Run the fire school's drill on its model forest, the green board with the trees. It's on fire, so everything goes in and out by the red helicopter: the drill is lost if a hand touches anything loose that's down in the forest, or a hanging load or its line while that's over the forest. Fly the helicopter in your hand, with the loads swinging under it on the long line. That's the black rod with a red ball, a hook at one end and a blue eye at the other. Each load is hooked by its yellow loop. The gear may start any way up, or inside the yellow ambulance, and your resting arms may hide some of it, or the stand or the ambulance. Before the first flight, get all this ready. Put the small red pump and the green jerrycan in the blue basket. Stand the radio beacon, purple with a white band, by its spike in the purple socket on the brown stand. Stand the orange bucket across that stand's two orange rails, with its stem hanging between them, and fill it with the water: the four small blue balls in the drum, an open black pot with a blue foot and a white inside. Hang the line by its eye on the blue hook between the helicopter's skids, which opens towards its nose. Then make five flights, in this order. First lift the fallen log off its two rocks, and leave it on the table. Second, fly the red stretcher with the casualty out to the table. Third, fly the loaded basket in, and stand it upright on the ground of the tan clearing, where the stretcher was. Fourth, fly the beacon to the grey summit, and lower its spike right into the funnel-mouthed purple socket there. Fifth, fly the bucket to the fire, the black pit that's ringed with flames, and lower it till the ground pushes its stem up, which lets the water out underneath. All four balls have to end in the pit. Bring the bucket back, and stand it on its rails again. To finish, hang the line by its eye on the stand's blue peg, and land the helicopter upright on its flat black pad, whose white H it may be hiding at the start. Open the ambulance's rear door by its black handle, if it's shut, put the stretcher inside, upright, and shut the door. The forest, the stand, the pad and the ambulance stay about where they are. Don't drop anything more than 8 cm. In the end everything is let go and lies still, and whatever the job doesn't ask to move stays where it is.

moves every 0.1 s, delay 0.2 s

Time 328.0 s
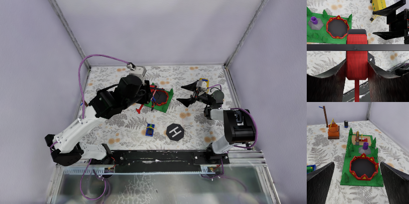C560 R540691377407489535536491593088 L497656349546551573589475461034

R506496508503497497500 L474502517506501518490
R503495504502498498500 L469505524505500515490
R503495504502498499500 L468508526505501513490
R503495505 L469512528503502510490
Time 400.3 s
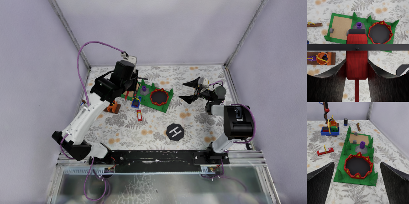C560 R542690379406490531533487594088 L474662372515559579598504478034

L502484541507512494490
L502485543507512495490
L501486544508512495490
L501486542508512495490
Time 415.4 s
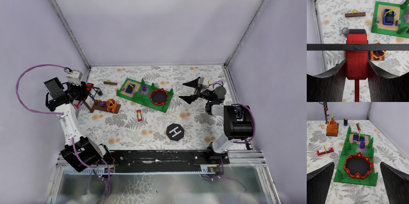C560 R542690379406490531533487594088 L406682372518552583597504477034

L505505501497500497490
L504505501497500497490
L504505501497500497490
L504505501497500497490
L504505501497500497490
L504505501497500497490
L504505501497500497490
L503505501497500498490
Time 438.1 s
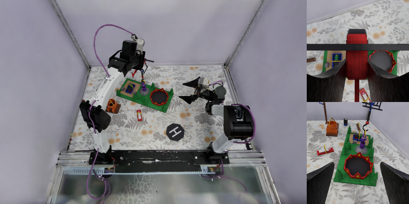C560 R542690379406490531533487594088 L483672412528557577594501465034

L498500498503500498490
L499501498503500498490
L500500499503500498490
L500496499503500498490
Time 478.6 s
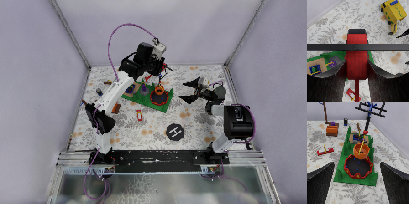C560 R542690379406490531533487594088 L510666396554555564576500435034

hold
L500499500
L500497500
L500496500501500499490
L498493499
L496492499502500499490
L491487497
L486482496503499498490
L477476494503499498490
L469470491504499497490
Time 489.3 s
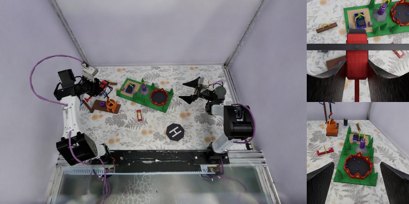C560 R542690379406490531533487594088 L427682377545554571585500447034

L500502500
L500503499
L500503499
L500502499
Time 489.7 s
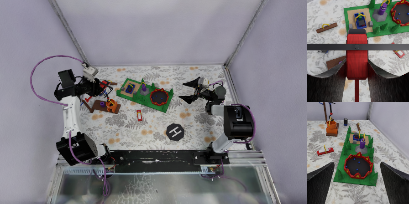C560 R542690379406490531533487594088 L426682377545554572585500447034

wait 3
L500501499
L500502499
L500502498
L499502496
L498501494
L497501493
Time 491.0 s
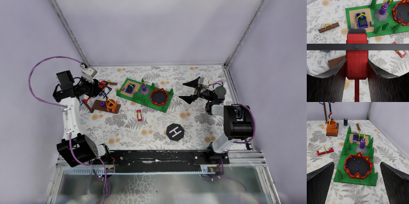C560 R542690379406490531533487594088 L425681376544552573585502448034

L500507487496501499490
L501507487496501499490
L501506488496501498490
L500506488496501498490
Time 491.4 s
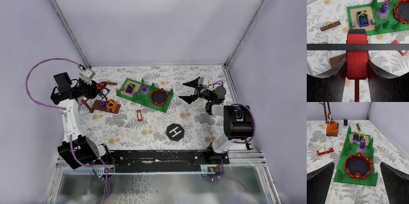C560 R542690379406490531533487594088 L423681373543552573585503448034

L501506489496501498490
L502506491496501498490
L503506492496501498490
L503506493496501498490
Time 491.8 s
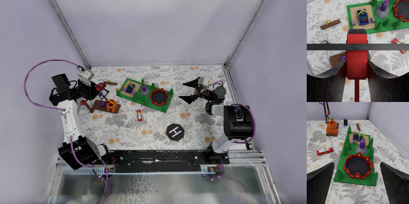C560 R542690379406490531533487594088 L422681372543553573585503447034

L503506494496501498490
L504506494496501498490
L503506494496500498490
L503505495496500498490
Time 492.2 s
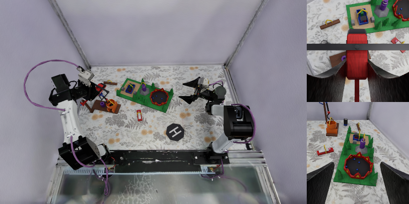C560 R542690379406490531533487594088 L422681371544553573585503447034

L503506495496500498490
L503506495496500498490
L503506495496500498490
L503506495496500498490
L503505495496500498490
L503505495496500498490
L502504496497500498490
L502503497
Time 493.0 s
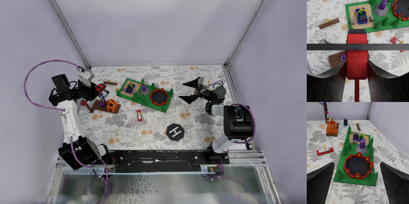C560 R542690379406490531533487594088 L423682371544553572585502447034

L502503498
L501503498
L501503498
L501502498
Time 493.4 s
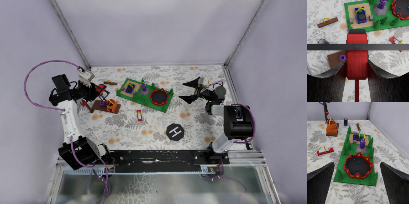C560 R542690379406490531533487594088 L423682370544554572585501447034

L501502498
L501502499
L501502498
L501502498
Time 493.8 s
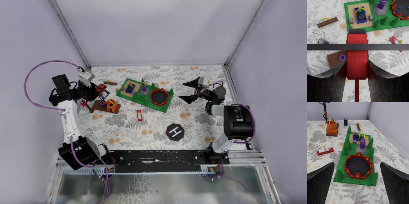C560 R542690379406490531533487594088 L423682370544554572585501447034

L501502498
L501502498
L501502498
L501502499
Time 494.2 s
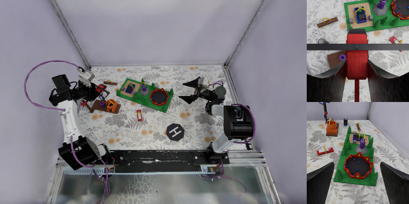C560 R542690379406490531533487594088 L423682370544554572585501447034

hold
hold
hold
R497496496 L501500500
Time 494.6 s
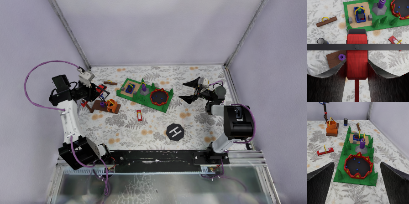C560 R542690379406490531533487594088 L423682370545554571585500447034

R494492492500501501500
R487484483499503502487 L501499500
R482476475499505503487 L501497500
R480477475499505504490 L500497500
R480480475498506504485 L501494500
R481487478495508504486 L501491501
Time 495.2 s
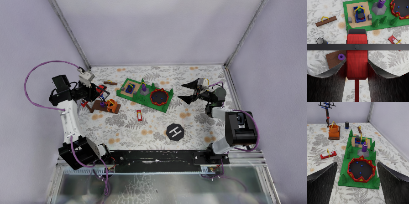C560 R537682372406487532533485593076 L423683369545554571585500447034

R479491475493509505490 L501489501
R485494483495508503500 L501488502
R485498483495509503487 L502484502
R484504483494510503487 L503479502
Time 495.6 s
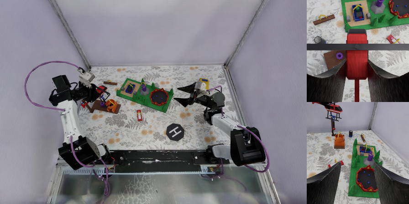C560 R530675362408482534536486592063 L424683369545555570585498447034

R478507476493510504491 L505476502502500500490
R484505482495508503500 L504478502
R486505485496510503492 L507478500
R485511485496511502492 L511479498501500499490
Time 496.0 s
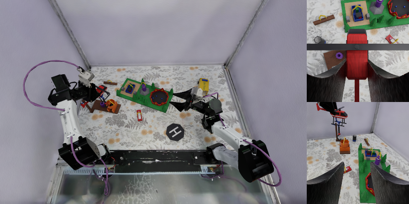C560 R522673352409479536539490592050 L424680368545555570585498447034

R479514477495511502494 L514477496501501499490
R485510482497509501500 L511477497
R488510487498512502500 L514476494501500499490
R488515488498514502500 L517476493500500498490
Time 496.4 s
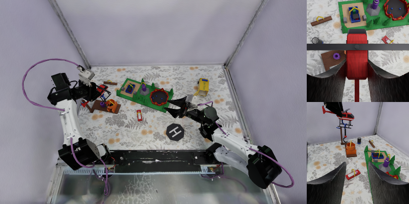C560 R515674342411477539541494591043 L427678367547555569584496446034

R481519479497513503500 L522476490
R487511484500511503500 L517478493500499499490
R491506490502513505500 L521479489500499498490
R491504490502514507500 L524479487498498497490
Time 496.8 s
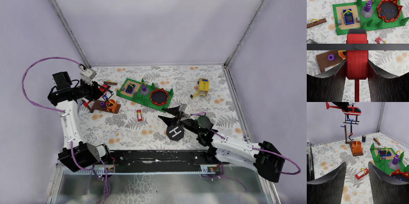C560 R507680333412480543544498590043 L433674364550554567583492444034

R490504487502512507500 L524481487498498497490
R492499486503509507500 L528480484497497497490
R500493497503511508500 L530480484497497496490
R504488500503510509500 L529482485497496497490
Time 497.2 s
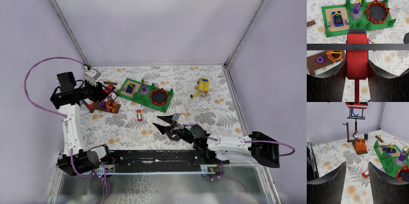C560 R501686327415481548550498587043 L441671359554553565581487443034

R504488500503507508500 L530482485497496496490
R504491500502504506500 L530483485497495496490
R506492502502503505500 L528484487497495496490
R504494500502501503500 L529484487497494495490
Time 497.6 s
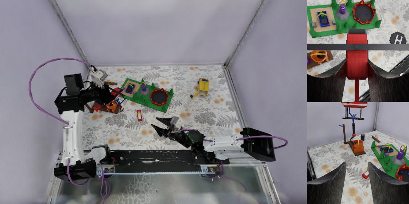C560 R502684328420476555556500583043 L453668352559553560578480441034

R503496499502501502500 L529484489498493495490
R503497499 L527484492499493495490
R503497499 L529483493500492494490
R502497498 L529482495500491494490
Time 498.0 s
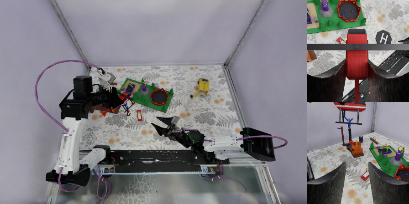C560 R502683328421475556558500582043 L465666344564554555575472440034

R502497498 L526483499500492494490
R502497498 L526483501500491494490
R502497498 L525482503501490493490
R502497497 L523480505503491494490
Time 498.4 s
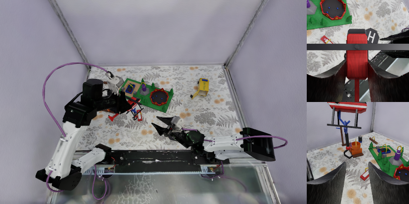C560 R502683328421476556558500581043 L475664337567555551573465441034

R502497497 L521479506504491493490
R502497498 L517479510505490494490
R501497498 L516478511505491494490
R501498498 L514478511506492494490
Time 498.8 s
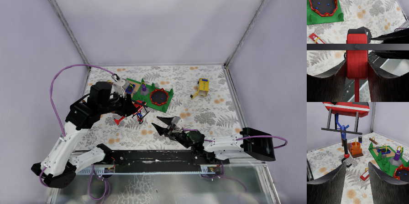C560 R502683328421475556558500581043 L481664333567555549573461444034

R501498498 L512477513506492494490
R501498498 L512476513507493493490
R501498498 L513475512507494493490
R501499498 L512475512507494494490
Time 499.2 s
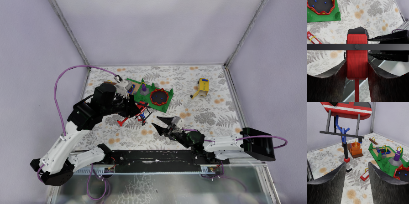C560 R502683328421475556558500581043 L484664331567556549573459446034

L512475512507494494490
L511475512508494494490
L509475513508494494490
L508474514508494494490
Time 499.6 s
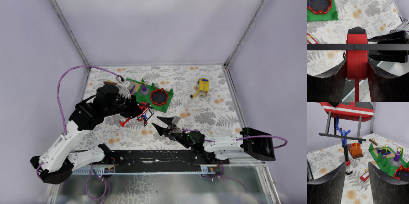C560 R502683328421474556558500581043 L487664330568556548573458446034

L506475515508494494490
L506475514509495494490
L506475514509495494490
L506475514509495494490
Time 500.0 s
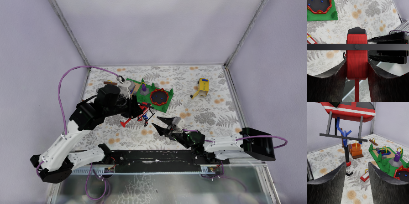C560 R503682328421473556558500582043 L487664330567556548573458447034

L506475513509495494490
L506476513508496494490
L506476513508496494490
L505476513508496494490
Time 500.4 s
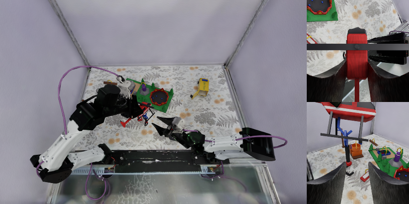C560 R503682328421473556558500582043 L487664330567556549573458447034

L506476513509495494490
L506476513509496494490
L506476513508496494490
L505476513508496494490
L505477513508495495490
L505477512508496495490
L505477513508496495490
L505477513508495495490
L505477513508495495490
L505477513508495495490
L505477513508496495490
L505477513508496495490
L505477513508496495490
L505477513508495495490
L505477513508495495490
L505478512508496495490
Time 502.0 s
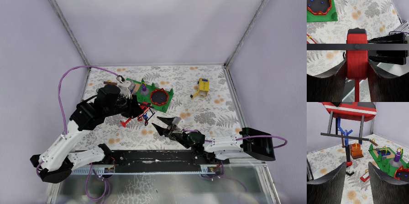C560 R503682328421473556558500582043 L488663331567555549573458447034

L504482510506497495490
L504483509506497496490
L504483509506497496490
L504484509506497496490
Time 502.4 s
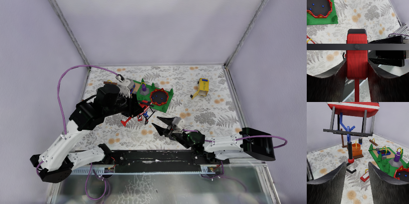C560 R503682328421473556558500582043 L488662332568553551573458447034

L504484509506497496490
L504484509506497496490
L504484509505497496490
L503484509505497496490
L503484509505497496490
L504484508505497496490
L504484508506497496490
L504484508506497496490
L503484509505497496490
L503484509505497496490
L503484508505497496490
L504485508505497496490
L504485508505497496490
L503484508505497496490
L503484508505497496490
L503485508505497496490
L503485508506497496490
L503485508506497496490
L503484508506497496490
L503485508505497497490
L503485508505497497490
L503485508505497497490
L503485508505497497490
L503485508505497497490
L503487507505497497490
L502491506504498497490
L501495504502499498490
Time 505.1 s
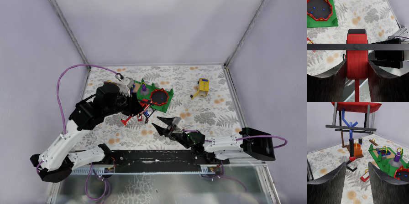C560 R503683328421473556558500582043 L489659333568551553574458447034

L500497502
L500498501
L501498501
R497500501 L500498501
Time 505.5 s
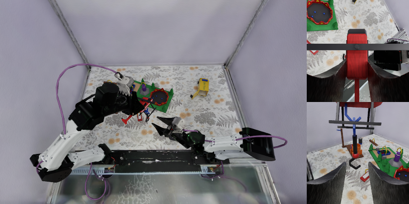C560 R503683328421473556558500582043 L489659333568550554573458446034

R494500503 L501498501
R488498506502499500494 L501498501
R483493508503499502494 L501498501
R486485507503499504500 L500498501
R485474508504499507500 L500498501
R486465509504499510500
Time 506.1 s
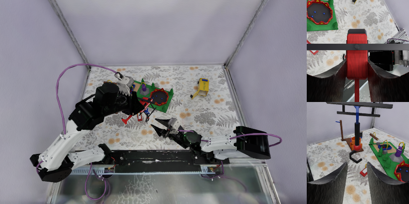C560 R499691328419481556557496582038 L489659333568550554573458446034

R486466510504500509500
R487471509504499508500
R489472508504499508500
R489473508504499508500
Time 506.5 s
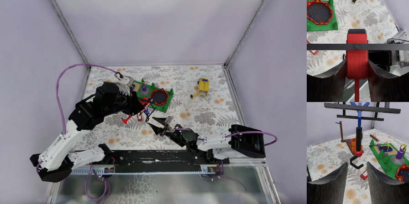C560 R496688330420479556558497582038 L489658333568549554573458446034

R489472508503499508500
R489471507503499508500
R490471507503499508500
R492474506503499507500
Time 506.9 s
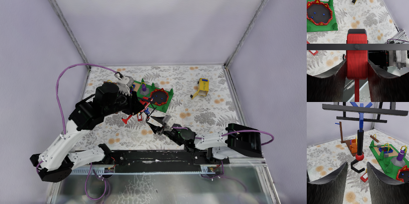C560 R494687332420479556558496582038 L489658334568549555573458446034

R494477505503499506500
R495477504503499506500
R495477504503499506500
R496477504503499506500
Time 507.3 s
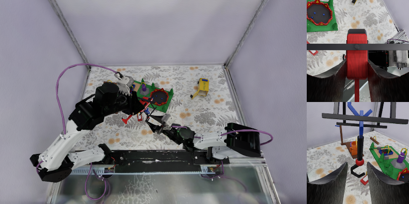C560 R493686332420478556558497582038 L489658334568549555573458446034

R496478504503499506500
R496478504502499506500
R496478504502499506500
R496478504502500506500
R496478503503499506500
R496478504503500506500
R496478504502500506500
R496478504502499506500
R496478504502499506500
R496478503502500506500
R496478503503500506500
R496478503503500506500
R496478503502500506500
R496478503502500506500
R496479503502500506500
R496478503502500506500
R496478503502500506500
R496478504502500506500
R496478503502500506500
R496478503502500506500
R496478503502500506500
R496478503502500506500
R496479503502500506500
R497481503502500506500
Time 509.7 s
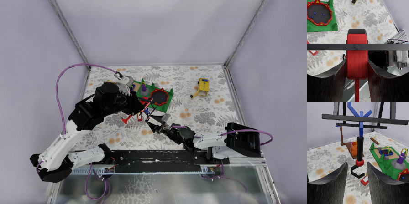C560 R493685333420477555557497582038 L489658334568549555573458446034

R499488503502500504500
R500492502501500503500
R500492502501500503500
R500492502501500503500
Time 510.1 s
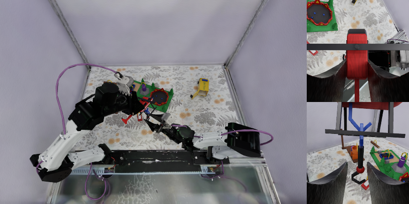C560 R492683333420475555557498582038 L489658334568549555573458446034

R500492502501500503500
R500492502501500503500
R500493502
R500494501
R500497500
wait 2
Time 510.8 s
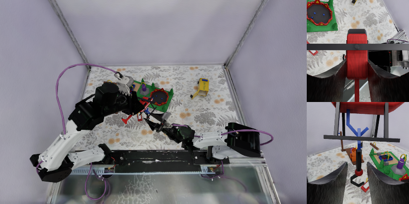C560 R492681333421473555558498581038 L489658334568549555573458446034

hold
hold
R499500500501499500463
R499500500500499500463
R499500500500499500478
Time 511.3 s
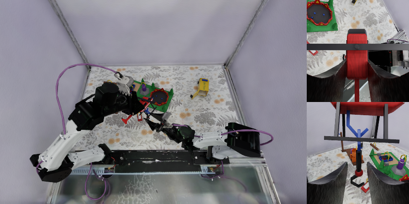C560 R492681333421472555558498582023 L489658334568549555573458446034

R499501498500499499493
R499501498500499499493
R499501499500499499493
R499501498
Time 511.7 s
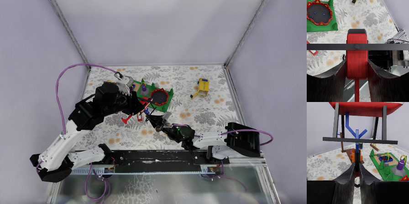C560 R492680334421472555557498582009 L489658334568549555573458446034

R499501498
R499501498
R499501498
R499501498
R499501498
R499501499
hold
hold
R499501498
R499501499
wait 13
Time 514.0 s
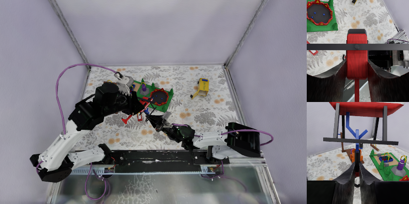C560 R492680334421472555557498582009 L489658334568549555573458446034

hold
R500499499
R500497500
R500493501
R500489502
R501488503
R502488504
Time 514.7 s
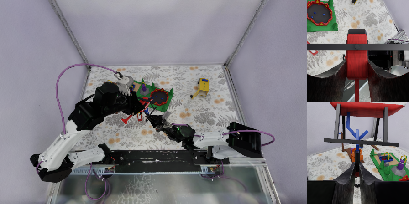C560 R492680333420473553556497583009 L489658334568549555573458446034

R503491505500502502492
R503493506499503502492
R504494506499503503492
R504493506500503503492
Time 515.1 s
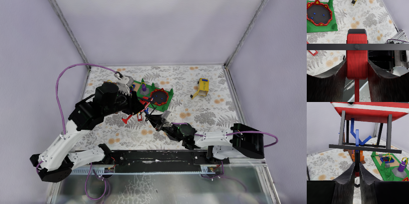C560 R491678333418474552555496584009 L489658334568548555573458446034

R504493505500503504492
R504493505500503504492
R504493505500504504492
R504493505500504504492
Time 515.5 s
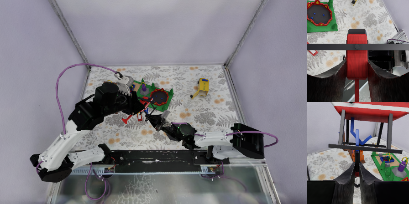C560 R491678333418475552555496584009 L489658334568548555573458446034

R504493505500504504492
R504493505500504504492
R504493505500504504492
R504493505500503504492
R503493504500503503492
R503495503500502503492
R502496503
R502495503
R502496503
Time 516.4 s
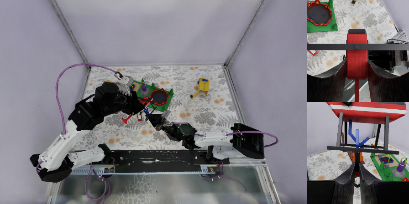C560 R492678334419474553556497583009 L489658334568548555573458446034

R502496503
R502497503
R502497503
R502497503
R502497503
R502497503
R502498503
R501498502
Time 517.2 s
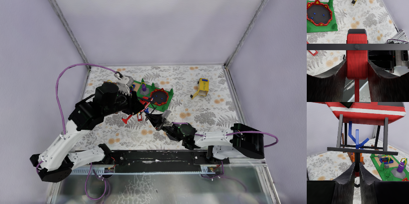C560 R492677334420473553556497583009 L489658334568548555573458446034

R501499502
R501500502
hold
R502499504
R504499507
R508500512
R511499515
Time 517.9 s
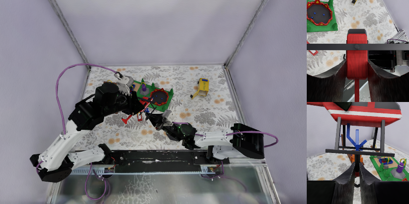C560 R492677335421472554557497582009 L489658334568549555573458446034

R514500517
R515501517499497499492
R514505515499496498492
R514509514499495498492
